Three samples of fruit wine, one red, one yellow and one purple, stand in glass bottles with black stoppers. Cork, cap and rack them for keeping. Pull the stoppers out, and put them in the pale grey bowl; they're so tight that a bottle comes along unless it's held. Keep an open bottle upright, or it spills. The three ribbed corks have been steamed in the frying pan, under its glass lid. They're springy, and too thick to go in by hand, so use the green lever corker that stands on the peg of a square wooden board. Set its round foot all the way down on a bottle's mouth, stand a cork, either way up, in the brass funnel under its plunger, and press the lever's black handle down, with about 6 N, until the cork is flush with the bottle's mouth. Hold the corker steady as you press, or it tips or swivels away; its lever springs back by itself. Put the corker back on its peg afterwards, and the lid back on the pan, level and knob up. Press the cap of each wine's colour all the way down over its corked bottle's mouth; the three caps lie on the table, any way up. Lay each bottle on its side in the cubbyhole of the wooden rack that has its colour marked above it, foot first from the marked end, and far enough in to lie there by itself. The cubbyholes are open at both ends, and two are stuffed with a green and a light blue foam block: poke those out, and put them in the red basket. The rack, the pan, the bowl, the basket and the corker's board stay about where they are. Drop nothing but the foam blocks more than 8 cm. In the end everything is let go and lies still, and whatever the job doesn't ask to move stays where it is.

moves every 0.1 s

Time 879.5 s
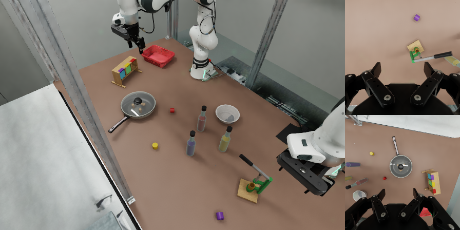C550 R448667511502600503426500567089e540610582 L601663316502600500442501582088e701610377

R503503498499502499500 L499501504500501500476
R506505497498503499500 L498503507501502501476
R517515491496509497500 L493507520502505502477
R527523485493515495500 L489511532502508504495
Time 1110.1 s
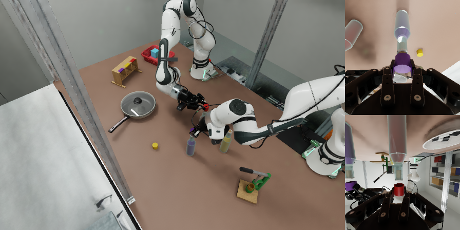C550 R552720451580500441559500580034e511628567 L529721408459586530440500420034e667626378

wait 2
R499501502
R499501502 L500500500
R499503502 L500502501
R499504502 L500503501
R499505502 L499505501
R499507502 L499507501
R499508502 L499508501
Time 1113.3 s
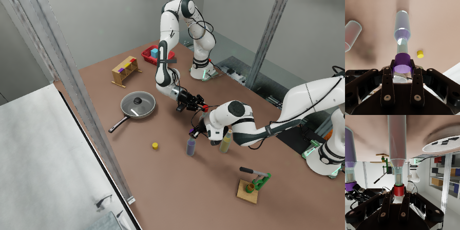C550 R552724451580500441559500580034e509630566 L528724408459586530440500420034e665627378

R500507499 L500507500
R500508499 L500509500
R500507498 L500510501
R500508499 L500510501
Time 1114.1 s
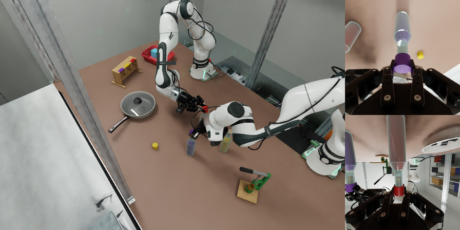C550 R552725451581500441559498581034e507632565 L528726408459586530441500420034e665628378

R500503499 L500505500
R500503499 L500505500
R500503499 L500503500
R500503499
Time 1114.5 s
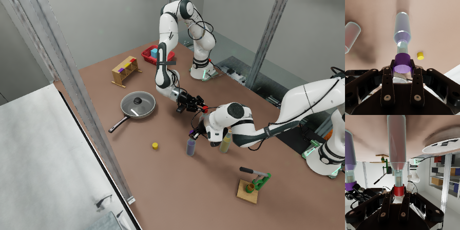C550 R552726451581500441559499581034e507632565 L528727408459586530441500419034e664628378

R500503500
hold
hold
hold
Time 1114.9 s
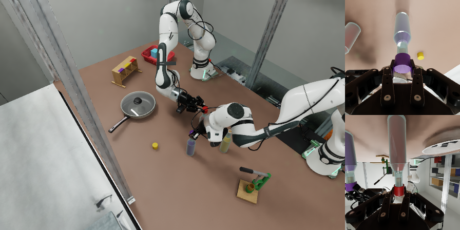C550 R552726451580500441559499580034e507632565 L528727408459586530440500420034e664628378

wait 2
R500501500 L500501500
R500502500 L500502500
R500506500 L500506500
R500510500 L500510500
R500514500 L500515500
R500517500 L500518500
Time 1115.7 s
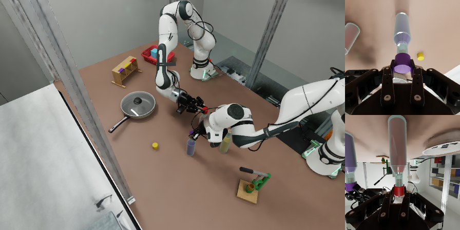C550 R552728451580500440560500580034e506633565 L528728408459586530440499420034e664629378

R500520500 L500520500
R500519500 L501521500
R500515500 L500518500
R500517501 L501516500
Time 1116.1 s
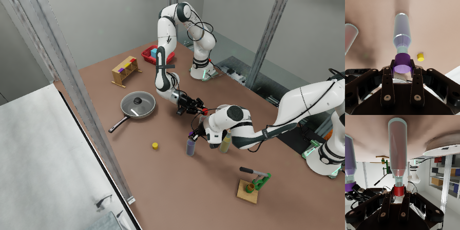C550 R552730451580499441559500580034e504636564 L528731408458586530440499420034e663629378

R500517502 L502517500
R499517502 L502517500
R499517502 L502517500
R499517502 L502517499
R499517502 L502517499
R499517502 L502517499
R499517502 L502517499
R499517502 L502517499
R499514502 L502513499
R499510502 L502510499
R499507502 L502507499
R499504502 L502504499
R499504502501501502540 L502504499501500498524
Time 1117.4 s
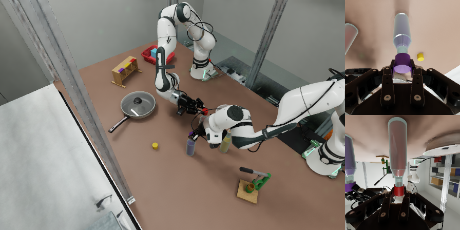C550 R552730451581498441559500581034e504636564 L528731409458586530440499420034e663629378

R499504502501501502540 L502504499501500498524
R499504502501501502540 L502504499501500498524
R500502503501501501540 L502504500501500498516
R501501503501500501533 L502503501
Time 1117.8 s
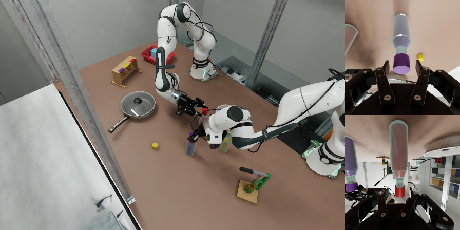C550 R552731450580499440560500580073e504636564 L528731408458586529441499420058e663630377

R501500503501500501521 L502502502
R501500503501500501509 L501501502
R501499503
R501499503
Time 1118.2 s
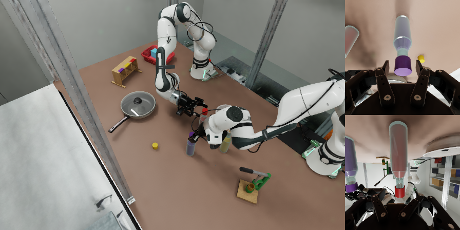C550 R552731451580500440560500580088e504636563 L529732408460587530440500420058e662630377

R501499502 L499498501
R500498502 L498498501
R500498501 L499498501
hold
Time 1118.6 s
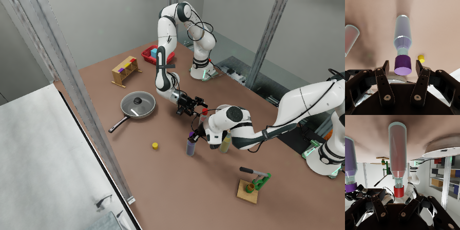C550 R552731451580501441559500580088e504635564 L528732408460586530441500420058e662630377

hold
hold
hold
L501497499
L502493498
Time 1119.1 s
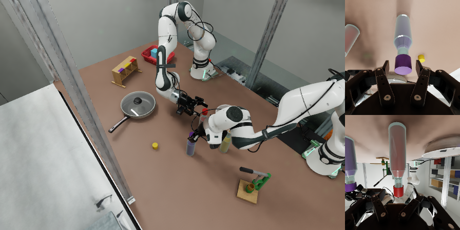C550 R552731452581501441559500581088e505635564 L528731409460586531440501420058e663629378

R499500498 L505484496
R499500498 L508475493
R499503498 L513464490
R498506499501501501500 L518456486
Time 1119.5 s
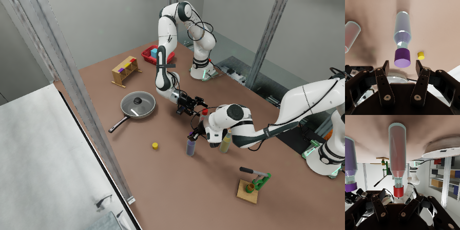C550 R552731452581502441559500581088e505635564 L528726408459586531440501420058e664628378

R497514500504501504500 L521455479499499500500
R496521501506501507500 L523458474498498500500
R495527503507500509500 L523467461498495499500
R495529505509499510500 L523475450498493499500
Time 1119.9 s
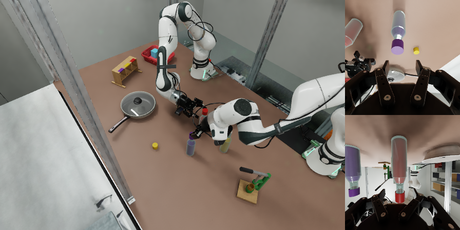C550 R550738452579509439561500579088e506635563 L530713401458585530442501418058e671623378

R495529506509499511500 L522480434498490498500
R496528508509498511500 L522482423498488498500
R497522508508497510500 L522482415498487498500
R499517508506497508500 L522480413499486499500
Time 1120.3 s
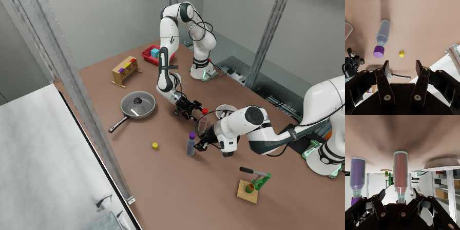C550 R549745452577521439562500578088e507634561 L532707379455586525452500412058e676620375

R500510508504497505500 L521480416499486499500
R501506508503497503500 L520480420499487500500
R501503507503497502500 L518482430499488500500
R501503507502497502500 L515483437500489500500
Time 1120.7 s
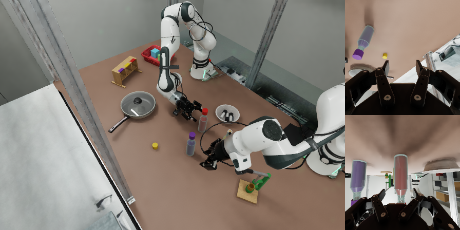C550 R548747452576524440562500578088e508634561 L536702355452586518464499407058e680618372

R501502506502497502500 L512486450500491499500
R501502507502496501500 L510488460501493499500
R501501506502497501500 L508491473501495499500
R501501504 L507494482501496500500
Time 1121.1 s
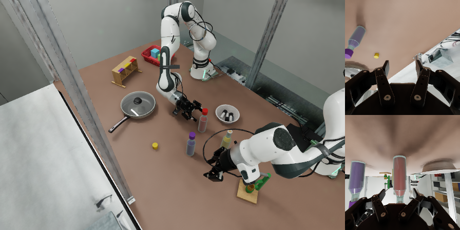C550 R549747453577526442560500580088e509633561 L538699343451586515469500405058e681618370

L506497489500497500500
L506499494
L506500495
L506500496
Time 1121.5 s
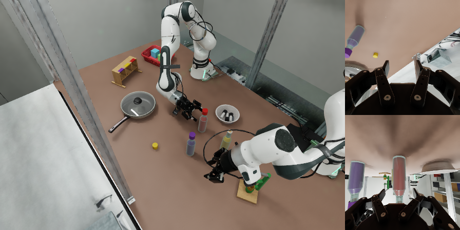C550 R549747454577526442560500580088e509633561 L538698342451586515470500405058e681618370

L506500496
L506500496
L505500496
L505500497
L505500499
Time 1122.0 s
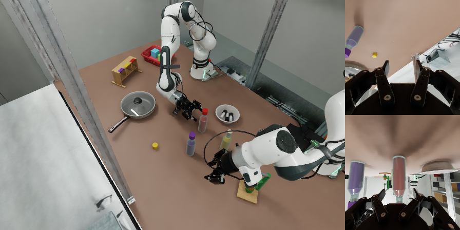C550 R549747454577526442560499580088e509633561 L538698340451586515471500404058e681618370

L504500501
L503500502
L502500502
hold
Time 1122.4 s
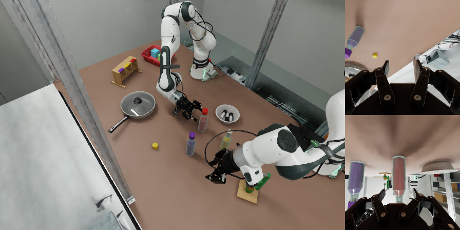C550 R549747454577526442560499580088e509633561 L539698341451586515471500404058e682618370

hold
hold
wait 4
R505501496
R510502493
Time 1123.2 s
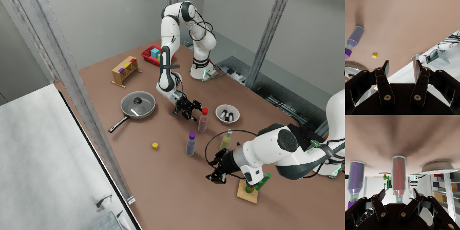C550 R549747454577526442560499580088e509633561 L539698341451586514472500404058e682618370

R515503489
R518505485
R515505486
R509504487
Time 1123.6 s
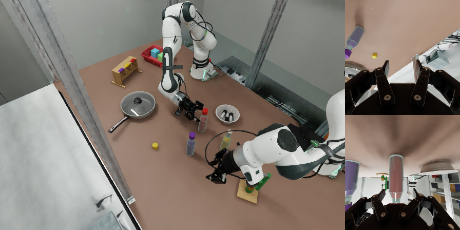C550 R554748453579528445558500582088e510633559 L539698341451586514472499404058e682618370

R502502488499503498500
R498501488498503498500
R497500488498504498500
R498500488498503498500
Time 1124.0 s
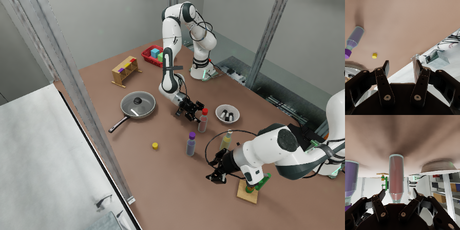C550 R554749452578527444559499581088e509634559 L539698341451586514472499404058e682618370

R499500491498502499460
R501500495498501500460
R501500498499500500460
R501500500500500501460
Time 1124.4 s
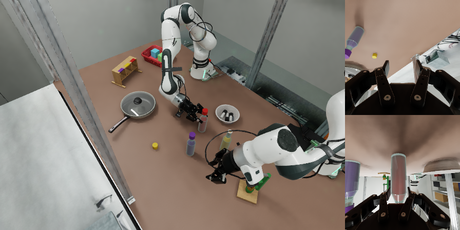C550 R554749450578525442560499580053e508635558 L539698341451586514472499404058e682618370

R501500501500500501460
R500499501500500501460
R500499501500500501460
R500499501500500501460
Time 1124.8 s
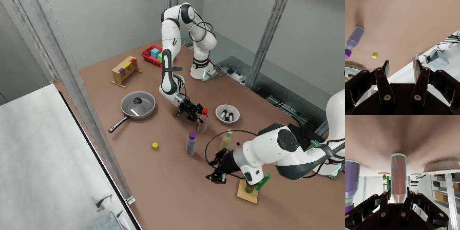C550 R554749450577525442560499580051e508635558 L539698341451586514472499404058e682618370

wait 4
R500495502
R500491502
R500480502
R500470502
R501459503
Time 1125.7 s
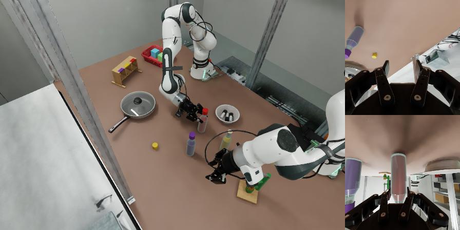C550 R553747449577526441560501580051e510634559 L539698341451586514472499404058e682618370

R502453505
R502456508502499497490
R502461510502499496490
R501471511501499496490
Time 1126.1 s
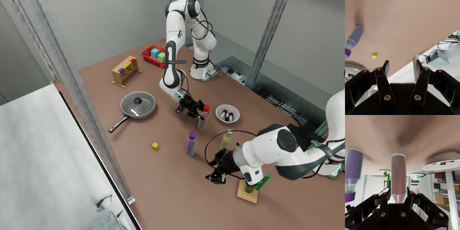C550 R554738448576529442560503580051e516628561 L539698341451586514472499404058e682618370

R501479510501500495490
R500484508501500494490
R501486507501500494490
R500485506501500494490
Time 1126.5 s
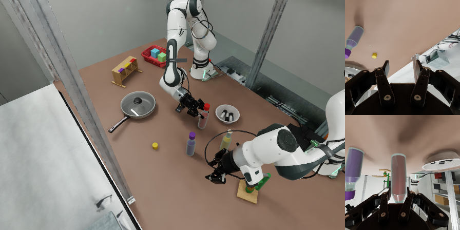C550 R554737449576529442560503580051e517626562 L539698341451586514472499404058e682618370

R500485505500500494490
R500486504500500495490
R500490504500499497490
R501495502
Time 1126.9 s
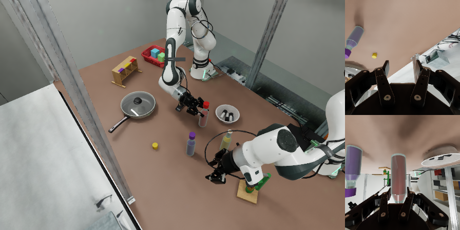C550 R553734450577525442560500580051e517625564 L539698341451586514472499404058e682618370

R502498501
R502501501
R502502501
R501502501
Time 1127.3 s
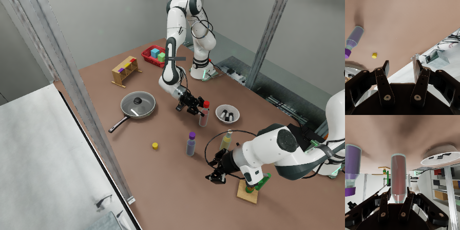C550 R554733450577525442560500580051e517625564 L539698341451586514472499404058e682618370

R500502500
R500502500
R500502500
R497503503501499502490
R495503506502499502490
R487505517504499505490
R480506527506499508490
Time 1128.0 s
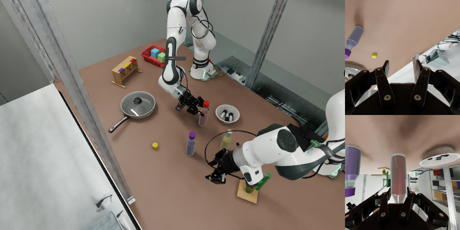C550 R553734452578527443559499581051e518624565 L539698341451586514472499404058e682618370

R469508543509499513490
R460508555512499516490
R454508566514498519490
R451508572515498521490
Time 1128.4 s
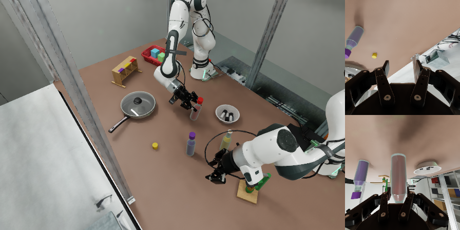C550 R541738466574544449557499582051e526618571 L539698341451586514472499404058e682618370

R450507575515498521490
R451507576515498521490
R451507575516497521490
R451507575516497521490
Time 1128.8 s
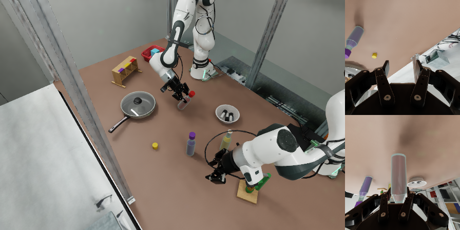C550 R526741488563566460555498583051e539611578 L539698341451586514472499404058e682618370

R450507573515497520490
R449507572515497520490
R448507572515497520490
R447508571515497521490
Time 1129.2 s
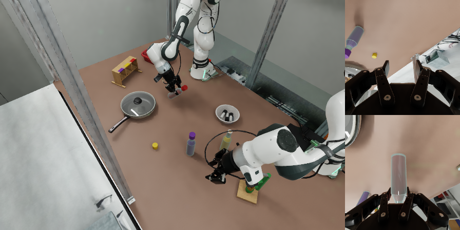C550 R512744510550582475553494585051e549609582 L539698341451586514472499404058e682618370

R446509570515496522490
R445509570515496522490
R445508569515496522490
R445508569515495521490
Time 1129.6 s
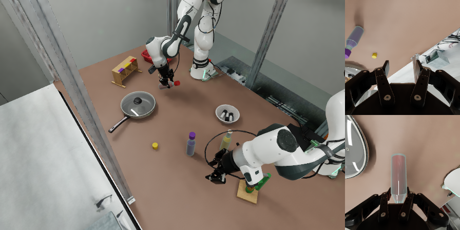C550 R497747531533594491551490585051e555608583 L539698341451586514472499404058e682618370

R444507569515495521490e509499506
R444507569515495521490e504499506
R445507568515495521490
R446507566515494520490
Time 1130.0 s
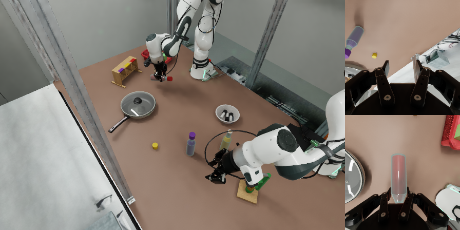C550 R482750553515598509551485585051e556608585 L539698341451586514472499404058e682618370

R449507562514494519490
R452506557513494517490
R458506547511494515490
R462507538509494513490
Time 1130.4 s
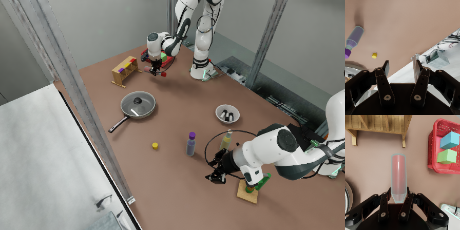C550 R469751572498597525551479583051e554608585 L539698341451586514472499404058e682618370

R467508526506494510490
R469510518504495507490
R469512512501495504490
R467514508499496503490
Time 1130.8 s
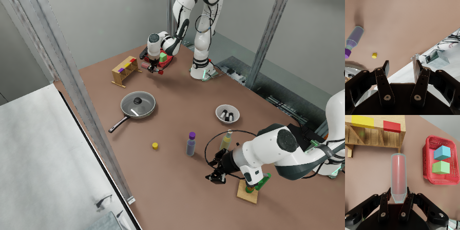C550 R462752582490594533551477583051e550608586 L539698341451586514472499404058e682618370

R465514503497496501490
R464513500497496501490
R466512498496496500490
R468511497496496500490
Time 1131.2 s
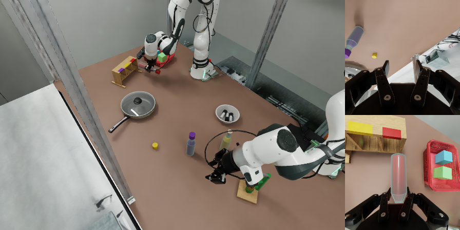C550 R456754586489594533551476583051e543609588 L539698341451586514472499404058e682618370

R471509497496497500490
R474508497497497501490
R477507496497496501490
R481506495497496501490
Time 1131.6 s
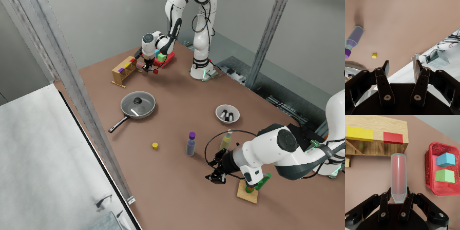C550 R452755587490594532551477583051e539610590 L539698341451586514472499404058e682618370

R484506494497496500490
R485505493497496500490
R486505493498496500490
R487505493498496500490
